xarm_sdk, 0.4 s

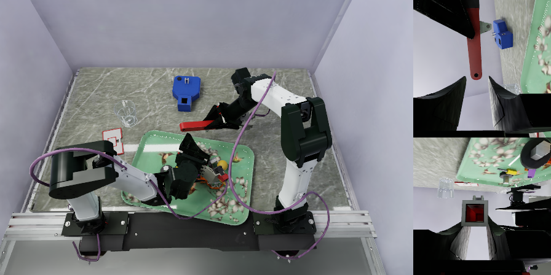R 312 -57 143, -11 64 -76, -98 -21 -4, 24. L 241 7 150, 94 -30 -14, -8 20 -98, 37. Camera -197 -38 878, 53 -2 -85, -1 -100 1
right.set_servo_cartesian([312.4, -57.4, 143.2, -177.1, 40.1, -76.0])
right.set_gripper_position(238)
left.set_servo_cartesian([241.3, 6.8, 150.4, -98.2, 9.4, -109.2])
left.set_gripper_position(363)

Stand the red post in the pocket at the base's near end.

right.set_servo_cartesian([359.8, -39.2, 142.7, -158.4, 12.0, -48.7])
right.set_gripper_position(103)
left.set_servo_cartesian([247.5, 6.6, 147.3, -100.1, 11.3, -111.4])
left.set_gripper_position(369)
